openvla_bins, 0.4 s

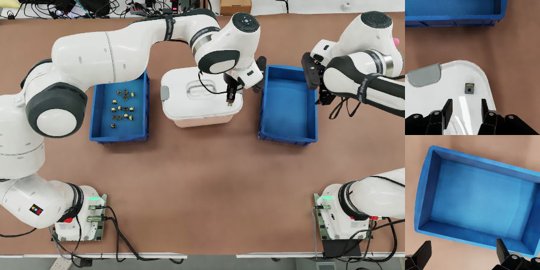R 418 -157 909, 1 34 94, -12 -93 34, 90. L 106 -153 918, 0 35 94, -17 92 -35, 45. Camera 1040, -1 -35 -94

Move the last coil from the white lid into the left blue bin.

128 128 128 128 128 128 255 130 139 157 128 128 128 127
